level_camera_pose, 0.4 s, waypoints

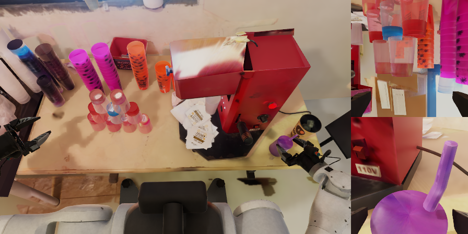R 486 920 353, -37 42 83, 91 -2 41, 78. L -499 725 354, 69 19 69, -71 0 71, 79. Camera 1015, -1 88 47, 100 1 0
R622730338463542583591498541078 L375681338569519569429500571079

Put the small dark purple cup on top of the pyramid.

R620739340460502591591500540079
